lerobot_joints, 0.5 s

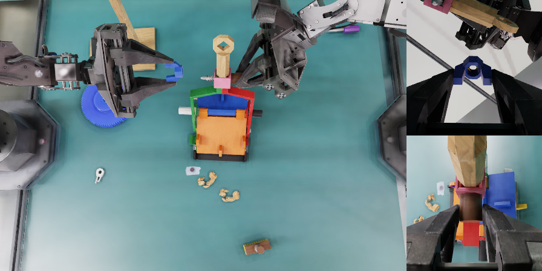R joints -24 -4 30 51 39 -48, 88 -48 194, -21 71 -67, 94 -4 -33, 19. L joints 24 -13 60 33 -50 -153, 75 76 253, 1 -100 0, 67 0 74, 32. Camera -156 -7 792, 22 4 -97, 0 -100 -5
{"right_j1.pos": -24.5, "right_j2.pos": -4.0, "right_j3.pos": 29.9, "right_j4.pos": 50.6, "right_j5.pos": 39.1, "right_j6.pos": -48.4, "right_grip.pos": 26, "left_j1.pos": 23.8, "left_j2.pos": -13.0, "left_j3.pos": 60.2, "left_j4.pos": 33.3, "left_j5.pos": -50.3, "left_j6.pos": -153.2, "left_grip.pos": 43}

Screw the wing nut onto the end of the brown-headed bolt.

{"right_j1.pos": -24.5, "right_j2.pos": -4.0, "right_j3.pos": 29.9, "right_j4.pos": 50.6, "right_j5.pos": 39.1, "right_j6.pos": -48.4, "right_grip.pos": 0, "left_j1.pos": 28.6, "left_j2.pos": -1.1, "left_j3.pos": 60.6, "left_j4.pos": 36.9, "left_j5.pos": -62.1, "left_j6.pos": -162.0, "left_grip.pos": 0}
